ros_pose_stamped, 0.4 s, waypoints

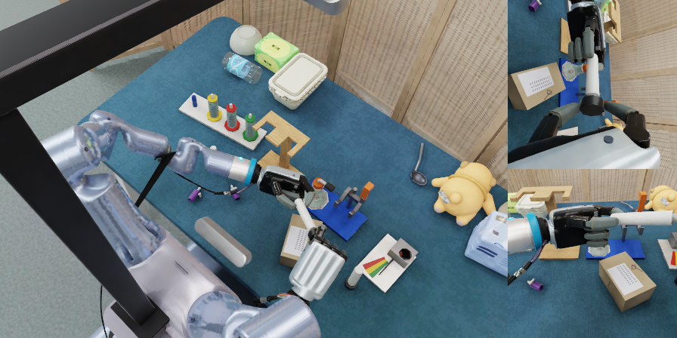R 276 -135 233, 75 44 -50, 56 -2 83, 31, tips 3 72 131, 5 126 139, -7 87 84, -25 86 81, -44 91 80. L 321 -56 204, -46 -83 31, 80 -54 -25, 19, tips -1 72 135, 1 116 142, 11 83 87, 29 84 82, 48 90 80. Camera -112 -302 1196, 38 34 -86, 67 -74 0
right_pose: {position: {x: 0.2762, y: -0.1352, z: 0.2333}, orientation: {x: 0.540, y: 0.675, z: 0.469, w: 0.178}}
right_gripper: {position: 0.0307}
right_thumb: {thumb_x: 0.0030, thumb_y: 0.0723, thumb_z: 0.1314}
right_index: {index_x: 0.0051, index_y: 0.1262, index_z: 0.1387}
right_middle: {middle_x: -0.0069, middle_y: 0.0869, middle_z: 0.0838}
right_ring: {ring_x: -0.0251, ring_y: 0.0863, ring_z: 0.0807}
right_little: {little_x: -0.0443, little_y: 0.0910, little_z: 0.0802}
left_pose: {position: {x: 0.3210, y: -0.0562, z: 0.2039}, orientation: {x: 0.464, y: 0.363, z: -0.745, w: 0.313}}
left_gripper: {position: 0.0189}
left_thumb: {thumb_x: -0.0006, thumb_y: 0.0720, thumb_z: 0.1346}
left_index: {index_x: 0.0011, index_y: 0.1162, index_z: 0.1421}
left_middle: {middle_x: 0.0111, middle_y: 0.0826, middle_z: 0.0868}
left_ring: {ring_x: 0.0290, ring_y: 0.0836, ring_z: 0.0823}
left_little: {little_x: 0.0477, little_y: 0.0896, little_z: 0.0798}

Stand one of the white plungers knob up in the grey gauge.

right_pose: {position: {x: 0.2761, y: -0.1350, z: 0.2333}, orientation: {x: 0.541, y: 0.675, z: 0.469, w: 0.178}}
right_gripper: {position: 0.0000}
right_index: {index_x: 0.0051, index_y: 0.1259, index_z: 0.1386}
right_ring: {ring_x: -0.0251, ring_y: 0.0863, ring_z: 0.0808}
left_pose: {position: {x: 0.3213, y: -0.0561, z: 0.2042}, orientation: {x: 0.463, y: 0.363, z: -0.746, w: 0.313}}
left_gripper: {position: 0.0416}
left_thumb: {thumb_x: -0.0006, thumb_y: 0.0663, thumb_z: 0.1361}
left_index: {index_x: 0.0010, index_y: 0.1218, index_z: 0.1439}
left_little: {little_x: 0.0477, little_y: 0.0896, little_z: 0.0799}
